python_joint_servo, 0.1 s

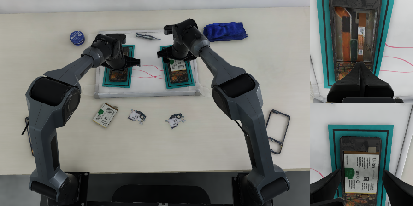R joints 26 142 -119 -2 64 18, 470 -77 26, 12 1 -99, 13 -99 0, 73. L joints -20 128 -89 0 50 -24, 425 145 24, 7 0 -100, -2 -100 0, 0. Camera -2 1 847, 33 1 -94, 1 -100 -1
right.servo_j([0.461, 2.484, -2.071, -0.029, 1.120, 0.309])
right.gripper.move(0.073)
left.servo_j([-0.348, 2.240, -1.554, 0.004, 0.873, -0.414])
left.gripper.move(0.000)

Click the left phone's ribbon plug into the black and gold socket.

right.servo_j([0.479, 2.337, -1.939, -0.029, 1.123, 0.311])
right.gripper.move(0.074)
left.servo_j([-0.350, 2.257, -1.545, 0.006, 0.889, -0.418])
